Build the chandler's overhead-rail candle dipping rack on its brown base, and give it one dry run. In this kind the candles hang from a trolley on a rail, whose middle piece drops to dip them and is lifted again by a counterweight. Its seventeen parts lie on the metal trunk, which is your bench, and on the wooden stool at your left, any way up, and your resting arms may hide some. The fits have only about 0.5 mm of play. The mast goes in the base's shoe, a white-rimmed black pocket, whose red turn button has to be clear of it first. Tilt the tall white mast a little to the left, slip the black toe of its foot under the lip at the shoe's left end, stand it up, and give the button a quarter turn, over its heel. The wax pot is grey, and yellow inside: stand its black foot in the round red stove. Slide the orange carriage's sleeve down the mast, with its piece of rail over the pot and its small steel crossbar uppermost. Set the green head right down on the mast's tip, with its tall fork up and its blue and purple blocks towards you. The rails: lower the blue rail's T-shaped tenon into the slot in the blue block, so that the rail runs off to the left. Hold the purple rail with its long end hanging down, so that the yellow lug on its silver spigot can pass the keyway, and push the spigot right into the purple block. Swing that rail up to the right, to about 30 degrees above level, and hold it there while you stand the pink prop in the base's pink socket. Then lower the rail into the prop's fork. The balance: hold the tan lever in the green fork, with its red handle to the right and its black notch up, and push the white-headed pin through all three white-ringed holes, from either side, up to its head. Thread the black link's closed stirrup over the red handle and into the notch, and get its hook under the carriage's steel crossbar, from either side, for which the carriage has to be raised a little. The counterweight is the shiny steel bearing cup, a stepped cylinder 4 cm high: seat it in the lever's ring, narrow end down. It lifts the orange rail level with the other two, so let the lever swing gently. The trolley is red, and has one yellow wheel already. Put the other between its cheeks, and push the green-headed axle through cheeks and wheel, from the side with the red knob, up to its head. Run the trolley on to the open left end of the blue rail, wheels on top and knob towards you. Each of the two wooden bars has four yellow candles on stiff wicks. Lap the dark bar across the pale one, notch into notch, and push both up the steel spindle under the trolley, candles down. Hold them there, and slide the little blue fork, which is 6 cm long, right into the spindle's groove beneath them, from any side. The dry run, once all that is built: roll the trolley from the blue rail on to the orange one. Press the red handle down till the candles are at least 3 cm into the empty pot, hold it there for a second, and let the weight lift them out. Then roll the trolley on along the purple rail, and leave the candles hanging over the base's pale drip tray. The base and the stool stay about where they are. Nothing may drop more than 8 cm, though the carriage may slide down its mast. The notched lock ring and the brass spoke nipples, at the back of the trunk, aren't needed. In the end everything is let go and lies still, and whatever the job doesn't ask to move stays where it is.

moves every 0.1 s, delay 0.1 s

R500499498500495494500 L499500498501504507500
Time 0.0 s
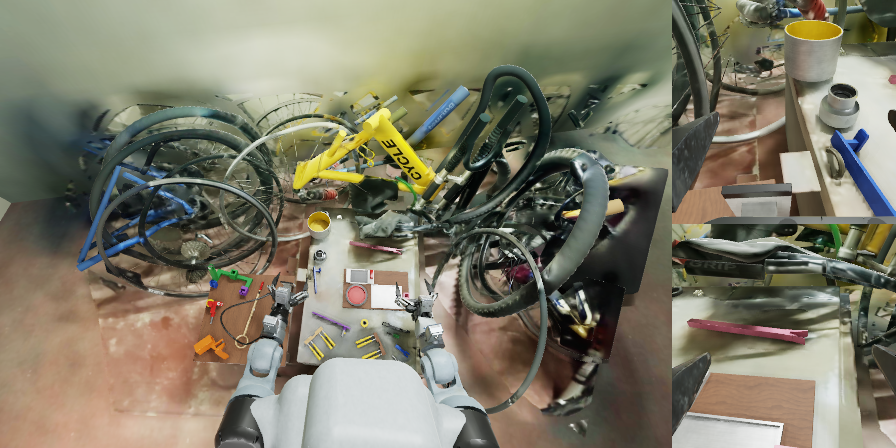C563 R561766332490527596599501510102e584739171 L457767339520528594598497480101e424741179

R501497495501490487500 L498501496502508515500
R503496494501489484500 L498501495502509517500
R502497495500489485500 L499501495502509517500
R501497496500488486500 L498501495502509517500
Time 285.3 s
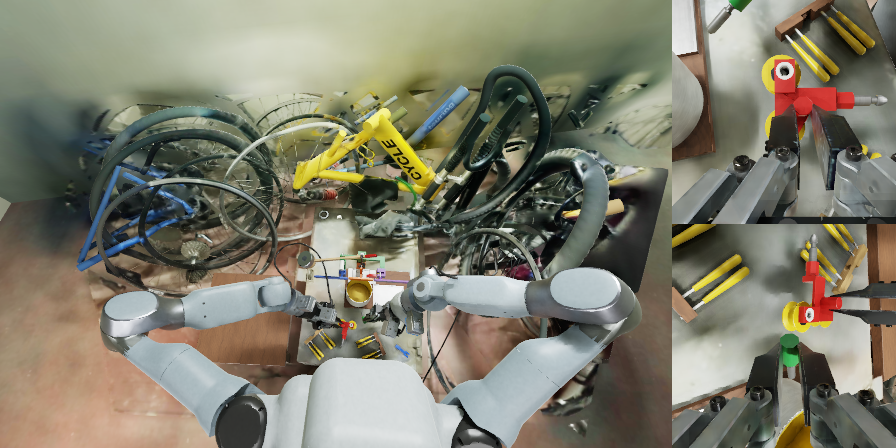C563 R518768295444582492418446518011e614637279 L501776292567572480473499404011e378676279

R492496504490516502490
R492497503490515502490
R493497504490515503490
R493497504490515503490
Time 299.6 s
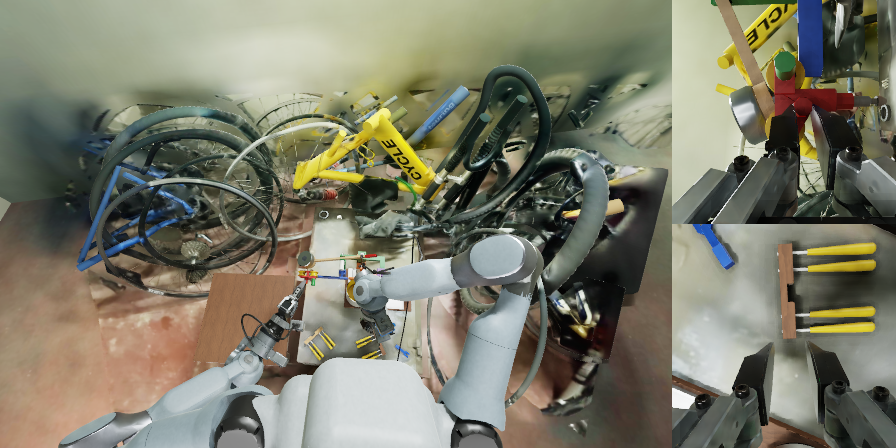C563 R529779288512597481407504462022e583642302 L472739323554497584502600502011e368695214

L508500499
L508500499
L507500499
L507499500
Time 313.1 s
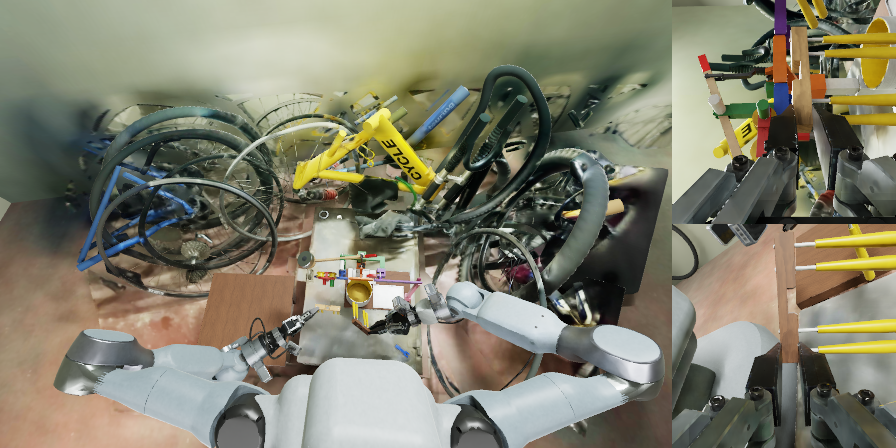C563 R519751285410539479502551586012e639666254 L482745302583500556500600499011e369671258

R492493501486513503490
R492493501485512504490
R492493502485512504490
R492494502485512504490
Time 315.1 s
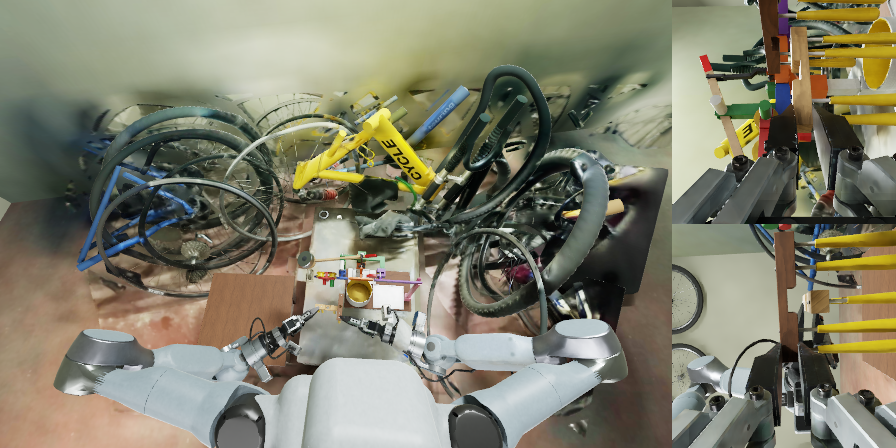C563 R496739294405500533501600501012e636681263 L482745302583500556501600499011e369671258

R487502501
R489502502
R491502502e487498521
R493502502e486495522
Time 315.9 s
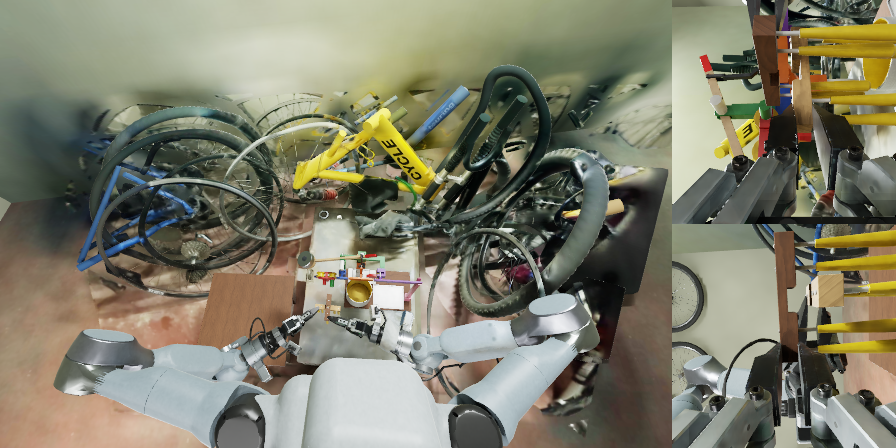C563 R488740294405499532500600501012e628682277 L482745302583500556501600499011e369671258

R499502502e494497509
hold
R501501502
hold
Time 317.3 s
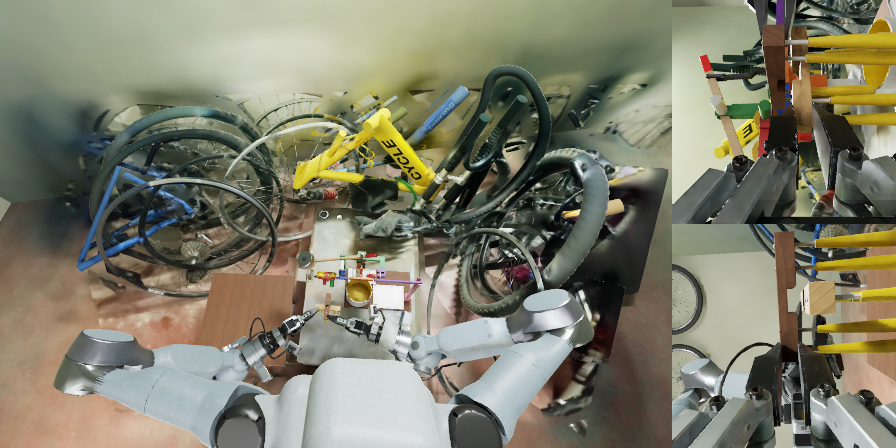C563 R488741295406500533500600501012e626683280 L482745302583500556501600499011e369671258

R500506499e495501507
R500506499e494500508
R500507499
R501507501
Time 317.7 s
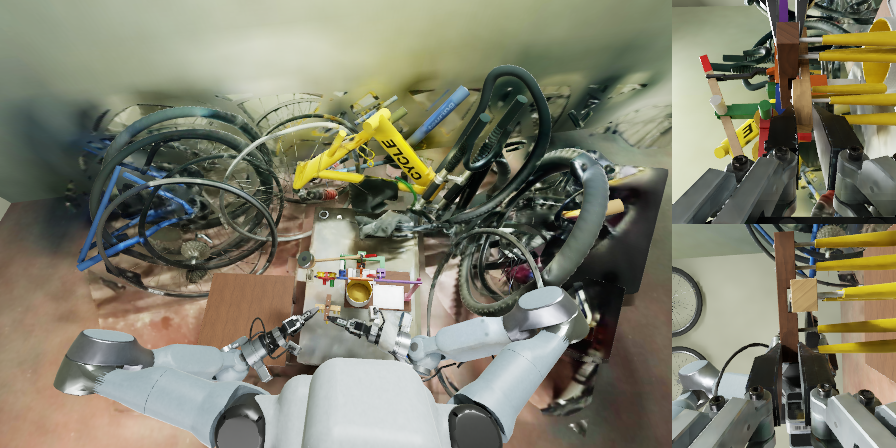C563 R488743294406500534500600500012e624683282 L482745302583500556501600499011e369671258

R500507500
R500505500
R500502500
R500501501
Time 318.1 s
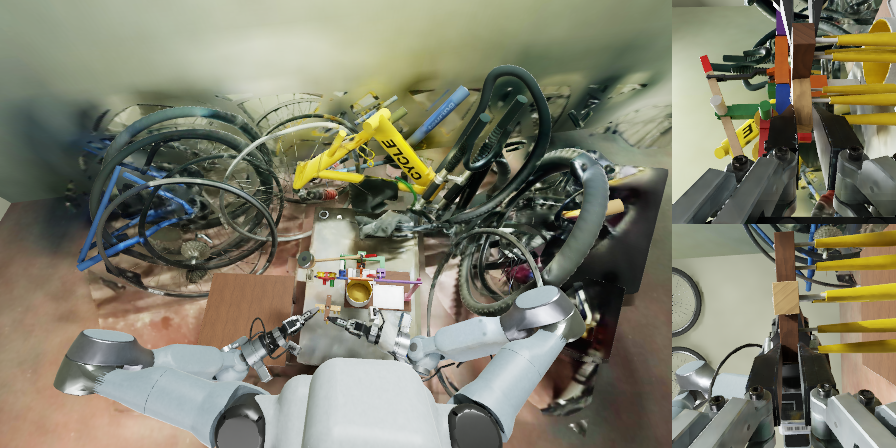C563 R488745294406500534500600500012e624685282 L482745302583500556501600499011e369671258

hold
R500501500500500500514
R500501500500500500509
R500501500500500500506
hold
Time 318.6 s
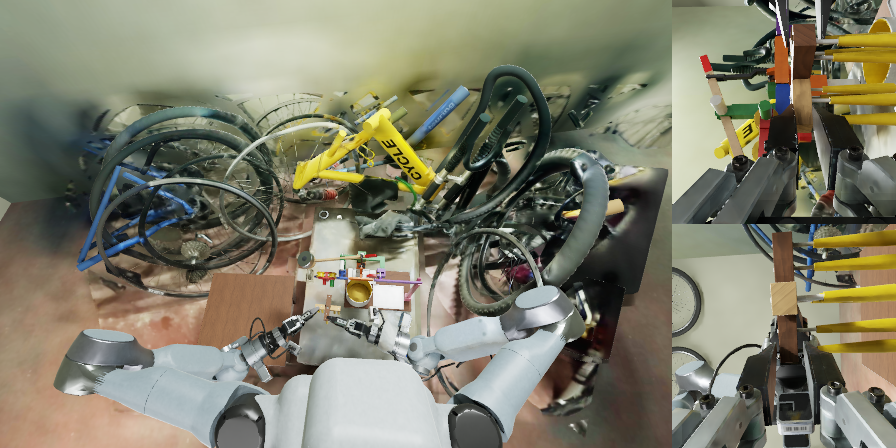C563 R488745294406500534500600500019e624684282 L482745302583500556501600499011e369671258

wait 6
R509499498
R517498496
R520500496499500498500
R518500496499499497500
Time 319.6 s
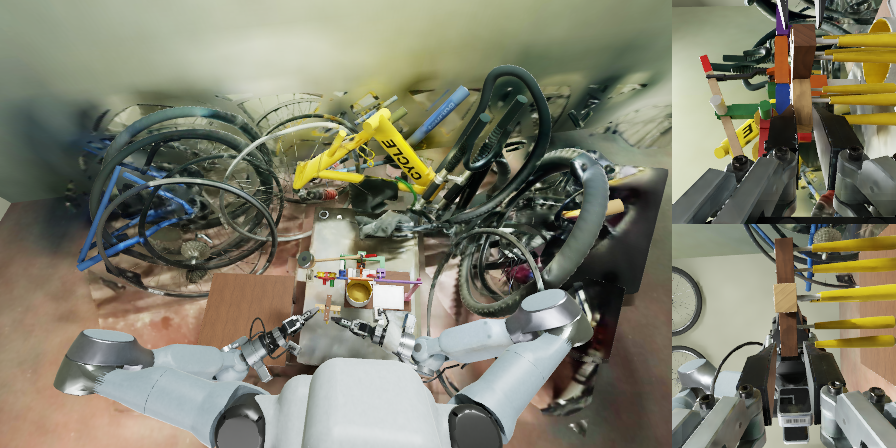C563 R492745294406500533500600501019e626682279 L482745302583500556501600499011e369671258

R514501496500497493500 L500502500
R510504496500494489500 L499504500499500501490
R506502497500491486500 L495511505500500504490
R505502498500490484500 L493517511501499506490
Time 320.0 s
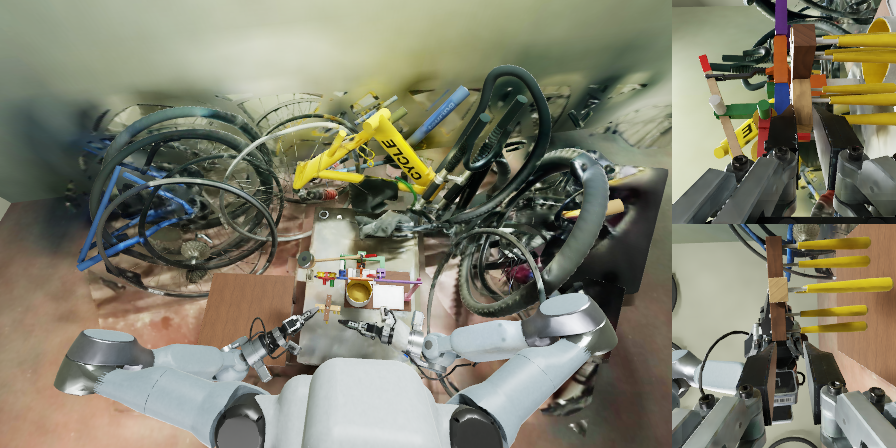C563 R497747292404513527513599500019e629671275 L482746302583500556500600499011e369671258

R505501498501490485500 L493521516498498507490
R505502498501490485500 L493524515495497507490
R506504498501490484500 L495521514493503504490
R506504498501490484500 L497519513491507502490
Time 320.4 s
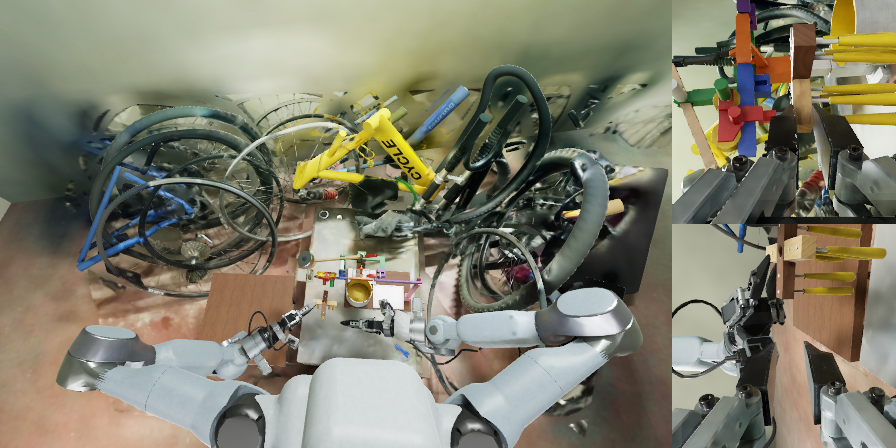C563 R499749291407535513535593504019e627655274 L479754308582510557492599495011e370670261

R507505498502490485500 L497514517498510500490
R507506498502490485500e488473500 L498509517503511497490
R508509498503490484500e487477500 L498510517505508496490
R508508499504490485500 L499509517506506495490
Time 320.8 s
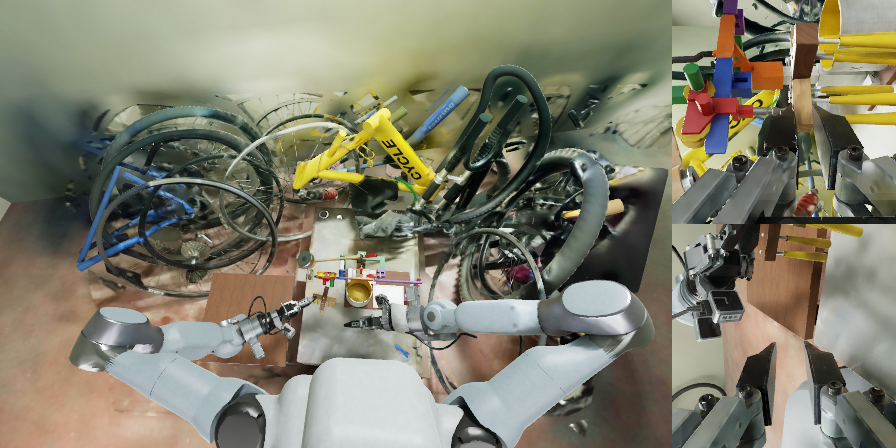C563 R503753290417555501555583512019e621642275 L479758314589508545494600494011e374670270

R509510496503490484500 L500508514505505495490
R511512496504490484500 L500507513505504497490
R512513495505490484500e482484507 L502504511503502498490
R513514494504491484500e482487507 L503503511
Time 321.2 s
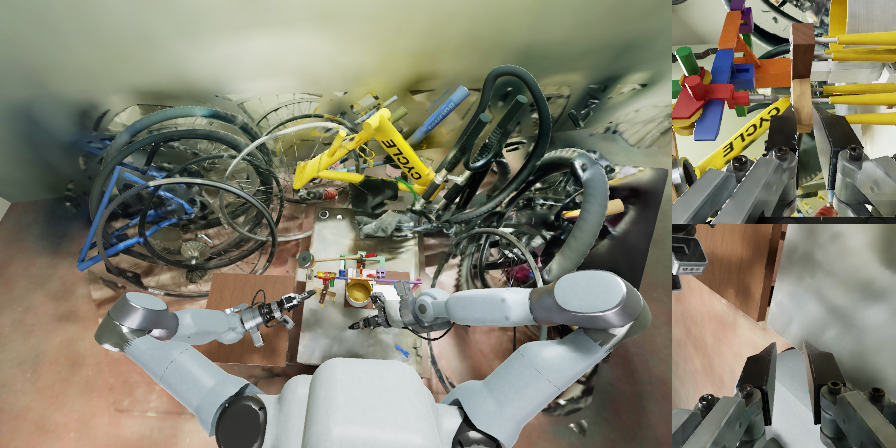C563 R507758289433574493570567525019e612632278 L479759320592499540500600502011e378676279

R512514492504491485500 L503502509e501505501
R514515492504490485500 L503501508e500503499
R517515491503490484500 L503501508
R519515493503490484500 L503501508
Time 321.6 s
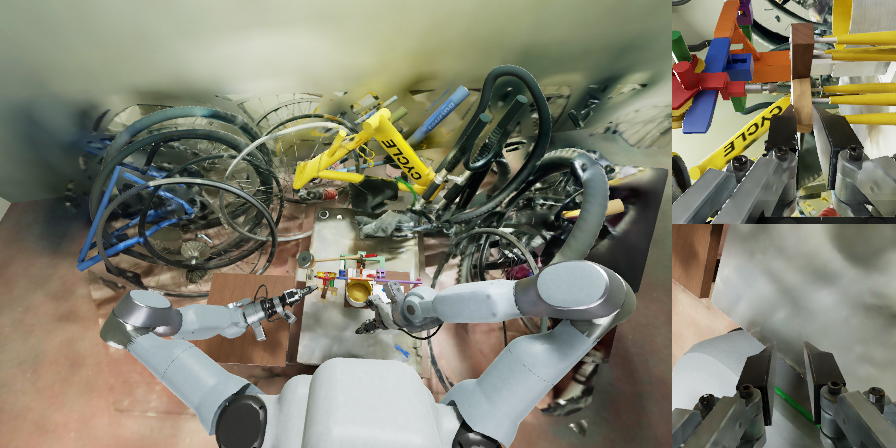C563 R513765286452587491579547539019e602627282 L481759324592498539501600503011e379678280

R521515492502489485500e478495511 L504501508
R522515491501489485500e480500512 L504501508
R523514493500489485500 L502501505
R524514494500489485500
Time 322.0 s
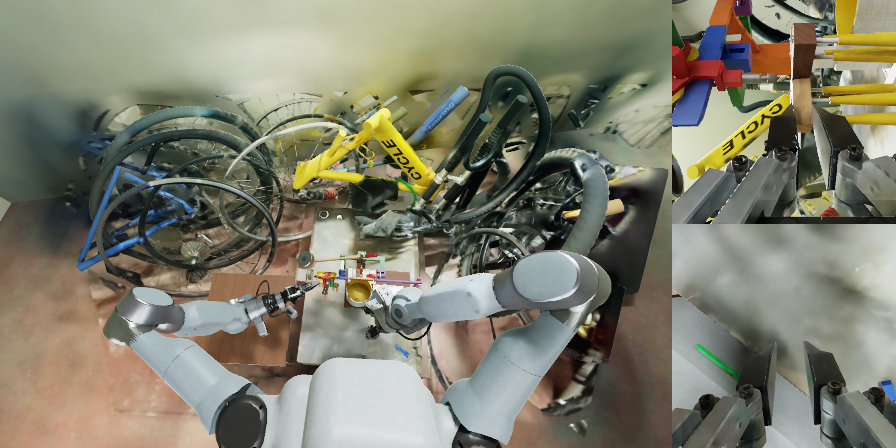C563 R523772283475596487580528553019e592624286 L482759327592498539501600503012e380678282

R526513496500489485500
R527512495499488485500e485508514
R526511497499488487500e492512513
R519509496498491491500
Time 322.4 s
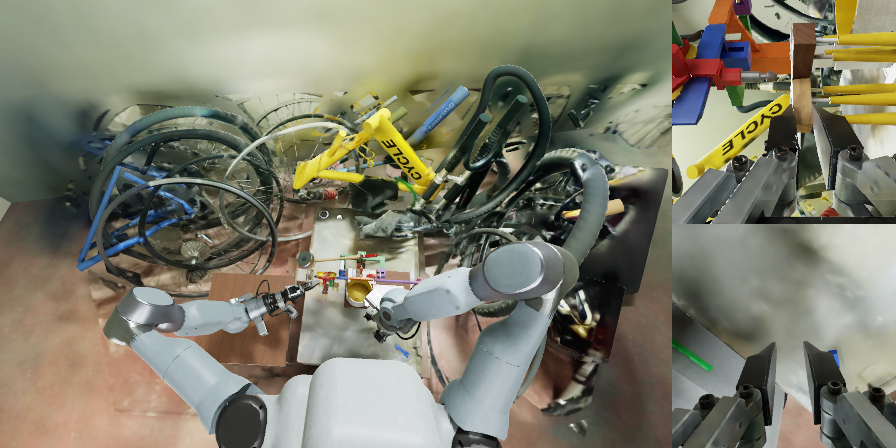C563 R534777281499599485574510566019e581624292 L482759327592498539501600503012e381678282

R517507497499493492500
R510504499500496495500
R509503499499496496500e503508505
R511503499499496495500e505510506
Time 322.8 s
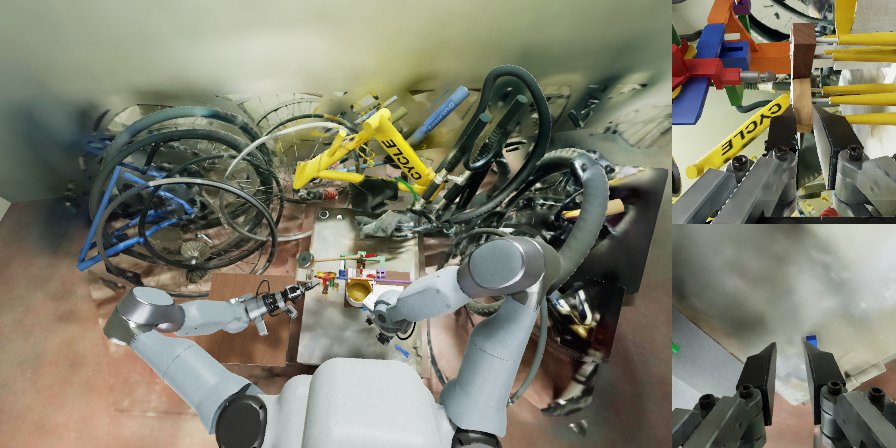C563 R540779280510598484568504573019e577627295 L482759327592499539501600502012e381678282

R508504499499497496500
R507503498499497497500
R508502499500497497500
R509502499500497496500
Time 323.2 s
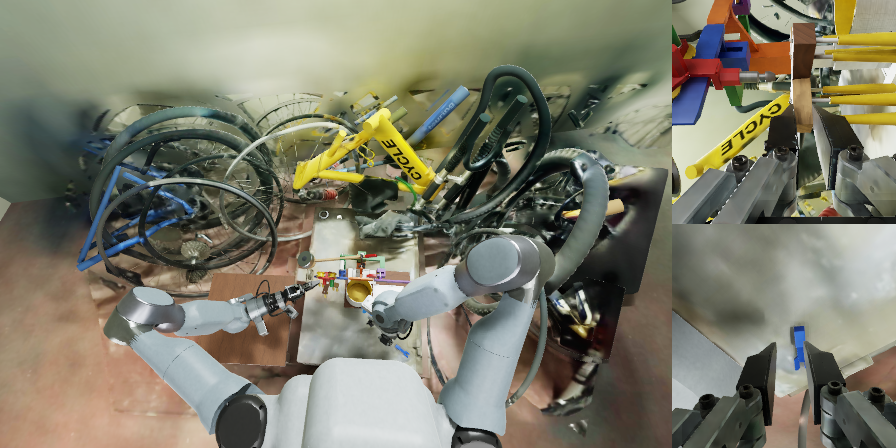C563 R543780280516597484565502576019e577629297 L482759327592499539501600502012e381678282

R509503498499496496500
R507502498499497497500e503507504
R504501500e507506502
hold
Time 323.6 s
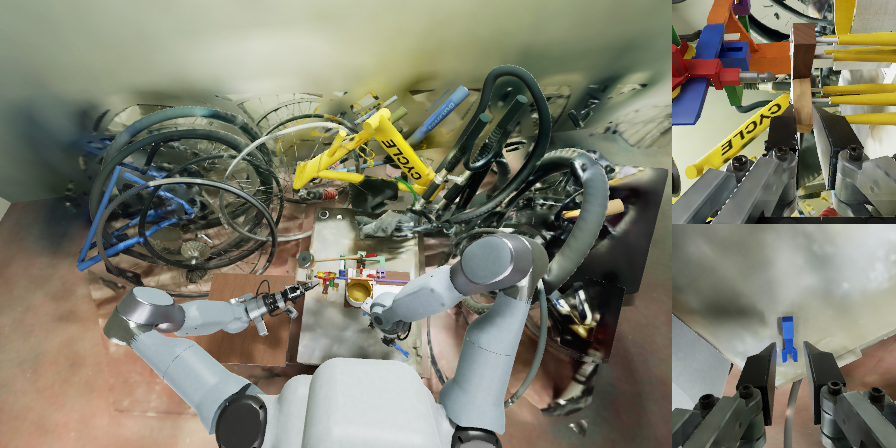C563 R546781280521596484561499579019e576631298 L482759327592499539501600502012e381678282

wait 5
L500498500
L500496500500501500490
L500494500
L499494500
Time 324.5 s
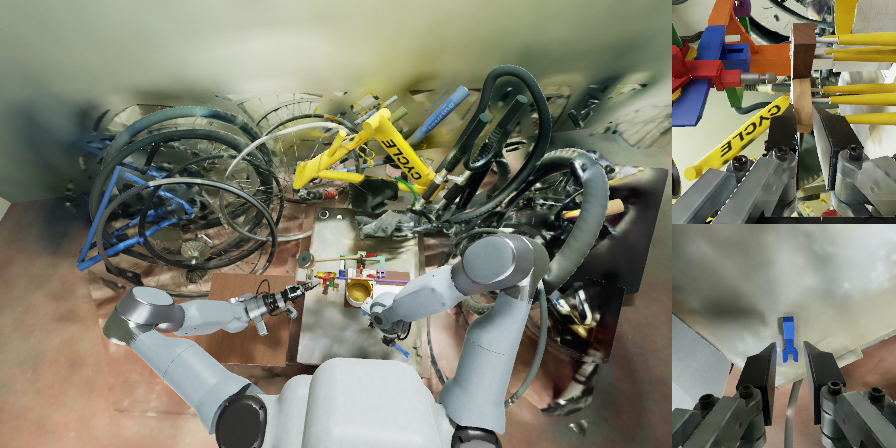C563 R546781280521596484562499579019e576631298 L482759327592499538500600502011e380677282

L500493500
L500491500
L500492500
L500493500
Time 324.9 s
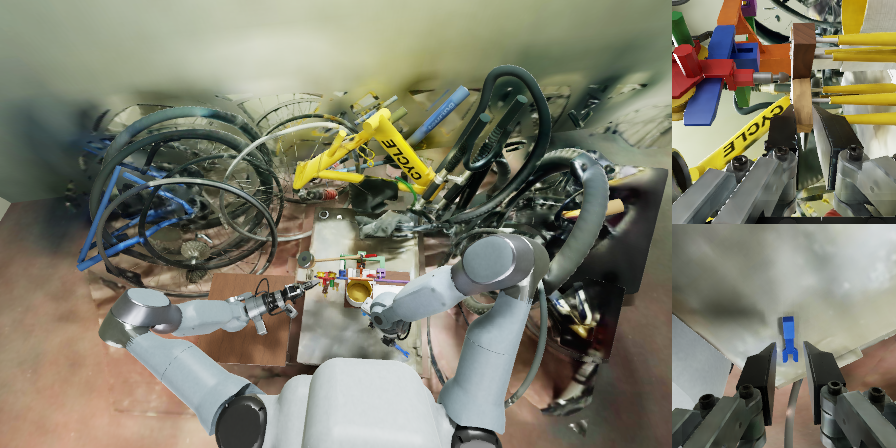C563 R546781280521596484562499579019e576631298 L482756327592499538500600502011e379675280

L500492500
L499492500
L499491500
L500491499
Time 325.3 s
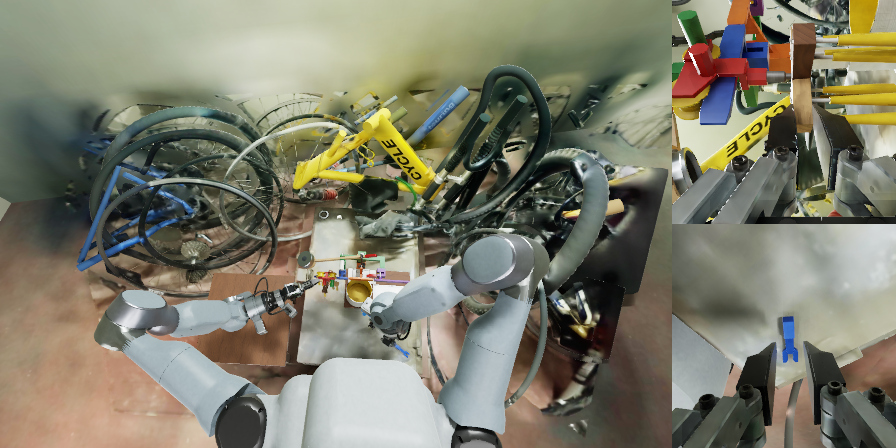C563 R546781280521596484562499579019e576631298 L482754327592499538500600502012e379674279

L500491500
L500492500
L500491500e494498490
L500492499e494499490
